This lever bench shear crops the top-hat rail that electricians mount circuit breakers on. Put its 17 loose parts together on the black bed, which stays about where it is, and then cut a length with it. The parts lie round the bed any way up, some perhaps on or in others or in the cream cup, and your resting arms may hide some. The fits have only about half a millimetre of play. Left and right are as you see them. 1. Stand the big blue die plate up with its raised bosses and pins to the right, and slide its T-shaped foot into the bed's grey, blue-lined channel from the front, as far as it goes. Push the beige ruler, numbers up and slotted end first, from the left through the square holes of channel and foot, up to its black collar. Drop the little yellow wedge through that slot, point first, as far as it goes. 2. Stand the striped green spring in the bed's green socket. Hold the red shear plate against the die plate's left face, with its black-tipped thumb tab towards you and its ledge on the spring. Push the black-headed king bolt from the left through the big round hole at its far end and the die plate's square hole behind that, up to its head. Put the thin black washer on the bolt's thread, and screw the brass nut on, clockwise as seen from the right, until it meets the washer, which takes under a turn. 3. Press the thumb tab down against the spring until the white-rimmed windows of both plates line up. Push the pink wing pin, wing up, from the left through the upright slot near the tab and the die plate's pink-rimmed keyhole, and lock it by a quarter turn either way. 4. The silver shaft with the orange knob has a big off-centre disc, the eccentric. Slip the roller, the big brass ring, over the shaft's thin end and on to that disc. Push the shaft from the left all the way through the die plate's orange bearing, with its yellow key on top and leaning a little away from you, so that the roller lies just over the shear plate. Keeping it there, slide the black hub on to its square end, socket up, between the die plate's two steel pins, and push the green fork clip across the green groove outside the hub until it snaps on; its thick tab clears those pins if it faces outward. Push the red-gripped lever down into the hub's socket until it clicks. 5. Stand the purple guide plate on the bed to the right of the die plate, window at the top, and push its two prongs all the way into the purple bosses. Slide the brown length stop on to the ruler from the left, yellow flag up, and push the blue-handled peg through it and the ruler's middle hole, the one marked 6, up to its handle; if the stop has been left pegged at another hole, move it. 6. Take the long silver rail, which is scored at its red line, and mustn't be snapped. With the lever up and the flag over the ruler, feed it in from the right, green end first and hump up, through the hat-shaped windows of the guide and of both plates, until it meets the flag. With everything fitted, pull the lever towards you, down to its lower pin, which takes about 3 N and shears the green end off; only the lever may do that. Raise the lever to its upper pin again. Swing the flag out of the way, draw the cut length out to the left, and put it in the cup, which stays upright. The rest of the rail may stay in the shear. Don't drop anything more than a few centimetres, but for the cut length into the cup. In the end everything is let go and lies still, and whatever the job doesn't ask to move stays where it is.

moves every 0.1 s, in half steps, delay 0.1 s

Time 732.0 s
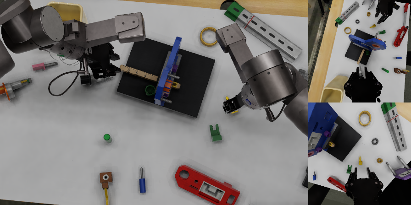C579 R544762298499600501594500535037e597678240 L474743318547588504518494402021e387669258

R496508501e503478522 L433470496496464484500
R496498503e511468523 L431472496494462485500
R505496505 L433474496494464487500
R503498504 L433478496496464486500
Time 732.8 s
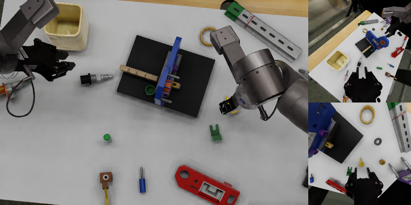C579 R543763298501600500594500535037e597673245 L453733317559578523557480421021e370662236

R501496504 L467492499499480492500
L479496497499488496500
Re504474516 L481498497497488496500
Re505468518 L486494498497484492500
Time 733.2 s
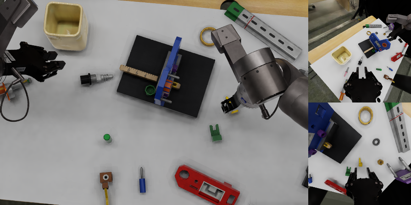C579 R543763298500600499594500535037e597670247 L449732316560575528565475428021e368658231

R505496503 L482496499497484494500
L483496496499486496500
L488496498499490496500
Re502478512 L488498498497480492500e493492481
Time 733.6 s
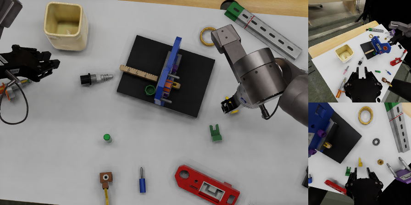C579 R544763298501600500593499535037e598667249 L446731316560573534571471436021e366655228

Re502474516 L486496502496468486500e493486477
R503496504 L491500495497482492500
L495504493
hold
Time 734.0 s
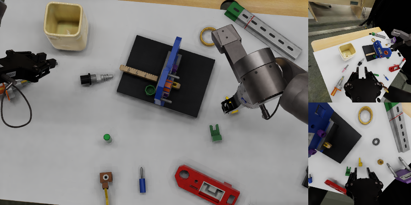C579 R544763298501600500594499535037e598664250 L445731316559570540577465446021e365653226

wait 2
R498514498500504502500
R498526498500508502500
R499530496498508500500
R499518496
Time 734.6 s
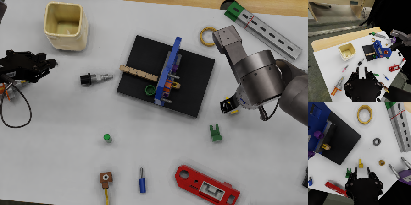C579 R543766298500600500595500531037e597665250 L444731316559570540577466446021e365653225

R500514498
R500516500e495492509
R500518498e493492511
R504514501
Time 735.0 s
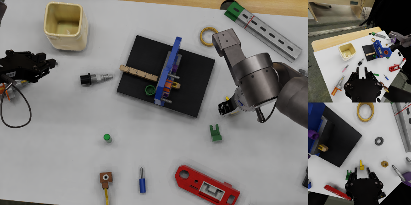C579 R543769298500600499595501531037e596666251 L444731316559570540577466446021e365653225

R502514502
R502514500
R500510498500500500463
R500504500500500500463
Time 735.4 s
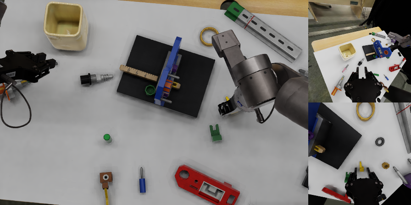C579 R543771298500600500595500531025e595666252 L444731316559570540577466446021e365653225

R500502500500500500475
R502502500500500500486
R502502500500500500486
R502502500500500498486
hold
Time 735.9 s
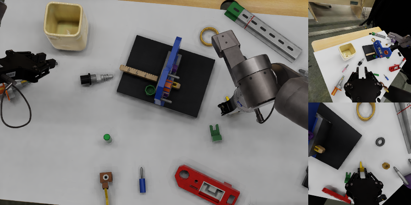C579 R543771298500600500595500531015e595666252 L444731316559570540577466446021e365653225

hold
hold
hold
R502490498 L511496505497504496500
R502480498 L522492511495508495500
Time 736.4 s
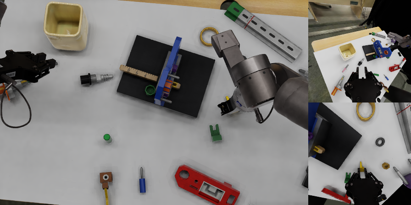C579 R543771298501600499595500531015e596666252 L445731316560570539576465446021e366655227

R498464502504500501490 L544482522495512491500
R499452506507500503490 L562474525492518487500
R499464506 L545480520494512489500
R490458512513500508490 L545480520495512491500
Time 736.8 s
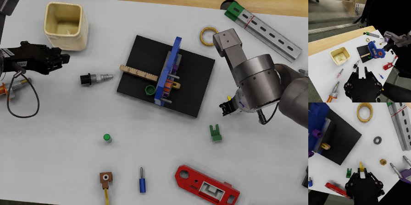C579 R543764298499600501595500531015e599663250 L454727319568567529568457440021e370663232

R482442513520502513490 L559482514491520493500
R480438513520502513490 L567476517491520491500
R472442518520500511490 L565474517491518493500
R463440522522500511490 L567476515491520495500
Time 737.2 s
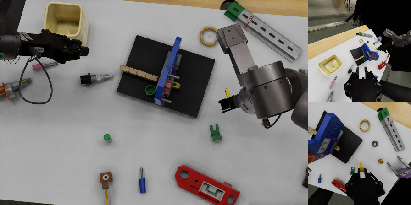C579 R538754300491599515595504530015e604660246 L465724321573567514558450435021e377669242

R461440522522500511490 L568476512491520495500
R457444524522500511490 L566476511490520497500
R453446527520502513490 L566474509488520500500
R451448525520500511490 L564474511490520501500
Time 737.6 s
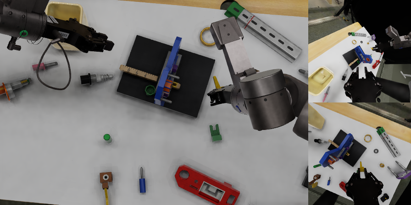C579 R529743304483594529595508530015e606659245 L478720322575566498547444432021e386670255

R451450527520500511490 L558474510492518503500e544464570
R443452526520500513490 L554474508491516505500e542456567
R443454526520500511490 L548476507493516507500
R441458525522500511490 L541492504497510505500
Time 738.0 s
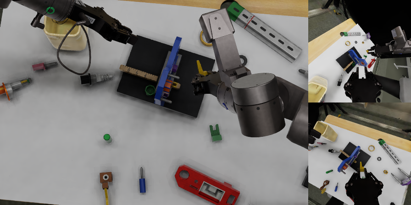C579 R519734310476588542595511531015e604660246 L489715323572568484540441430021e394666267

R443462524522500513490e486526502 L532506499498506502500
R450470517518500512490e486526500 L523512495e514486516
R469484508509500509490 L516506496e506480513
R473488510511500508490 L502504500
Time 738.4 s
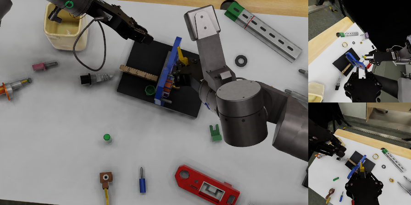C579 R510728314471580552594514532015e602663247 L495716323571568482539440430021e398663271

R472486514515500508490
R471490506513498508490
R475492506509500507490 Le499478508
R480494505507500505490 Le497474510
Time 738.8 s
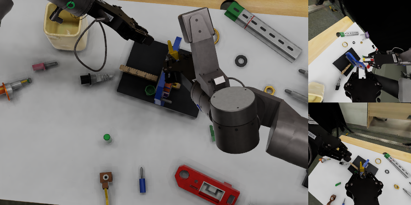C579 R505726317467573560593516533015e601665247 L495716323572567481539440430021e398661272

R486494504507500503490 L495502505
R490502503509500507490 L498502502
R488504504513500508490
R490510501513500508490 Le501480508
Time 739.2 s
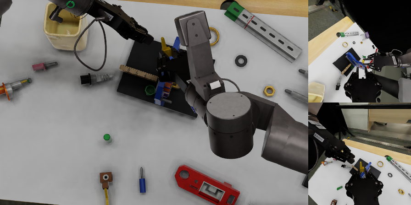C579 R502725318464566565593517534015e600667246 L494716323571568482539441430021e398658273

R488508502516500510490 Le499476508
R496508501509500505490 L494502503
R499508496
hold
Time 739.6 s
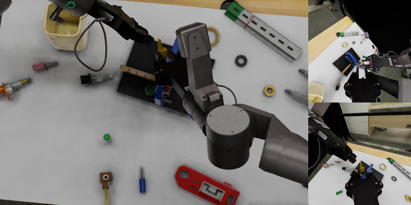C579 R501726318461561570592518535015e600670244 L494716323571568482539441430021e398656274

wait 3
L512508498498500502500
L522516497
L525520492500502502500
L519518493
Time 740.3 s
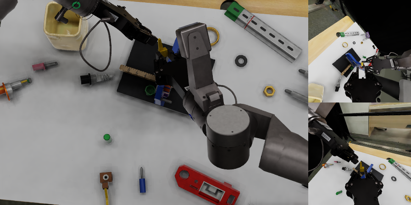C579 R501726318461561570592518535015e600670244 L497719323570569482540441430021e399656275

L517514493e509488509
L512508496e505482509
L504510499
L508508499
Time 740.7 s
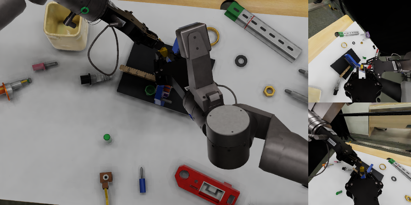C579 R501726318461561570592518535015e600670244 L499721322570569482540441430021e401656276

L511510494
L513512494
L511510494e509492507
L508506497500502500478e505488507
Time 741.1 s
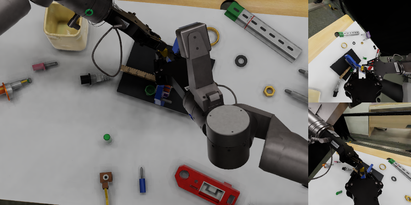C579 R501726318461561570592518535015e600670244 L501722321570569481540441430021e402656276

L500504500500502502478
L502500500500502500489
hold
hold
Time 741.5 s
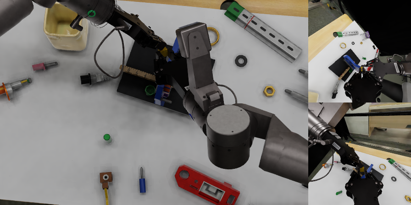C579 R501726318461560570592518535016e600670244 L502723321570569480539441430004e402655277

hold
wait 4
R500500500500500500514
R500500500500500500511
R500500500500500500509
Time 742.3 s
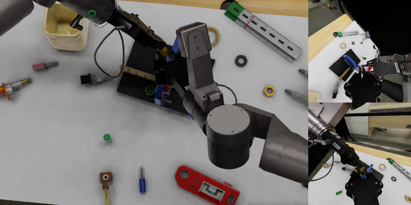C579 R501726318461560570592518535024e600669244 L501723322569570481540442429003e403654277

L503496495
L503498495
L503498495
R508488487
R516476471
R520470467
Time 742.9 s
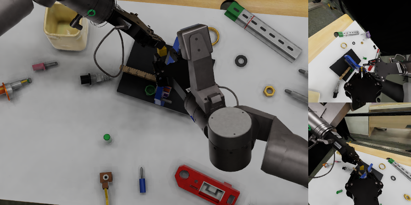C579 R502724315461561570592518535025e602668243 L501723322569570481539441429004e403654277

R520468467
R513480480495500507500
R507494493488498514500 Le499484504
R512502496483496521500 L486492500495496495497e486484498
